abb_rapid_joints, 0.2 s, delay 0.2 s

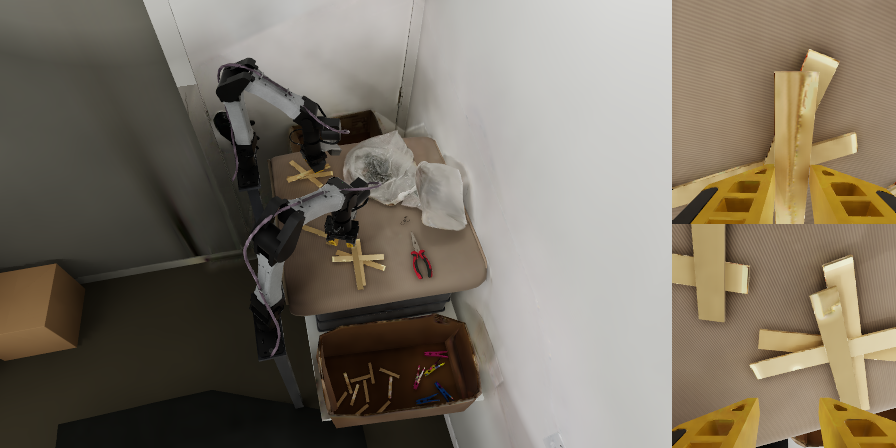R joints 36 105 77 -65 5 -29, 267 -127 76, 2 -8 -100, 91 -41 5, 31. L joints -17 89 51 -49 7 -34, 243 214 41, 2 -13 -99, 29 -95 13, 18. Camera 107 -809 1262, 11 53 -84, 98 -21 0
T_ROB_R: MoveAbsJ [36.5,104.6,77.4,-65.0,4.6,-28.9], vmax, fine, tool0;
T_ROB_R: g_MoveTo 30.8;
T_ROB_L: MoveAbsJ [-17.3,88.8,51.1,-49.0,7.4,-34.2], vmax, fine, tool0;
T_ROB_L: g_MoveTo 17.7;

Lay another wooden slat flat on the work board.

T_ROB_R: MoveAbsJ [25.5,96.7,72.2,-60.6,4.7,-53.0], vmax, fine, tool0;
T_ROB_R: g_MoveTo 31.4;
T_ROB_L: MoveAbsJ [-30.0,87.4,59.2,-56.0,4.2,-60.7], vmax, fine, tool0;
T_ROB_L: g_MoveTo 13.4;
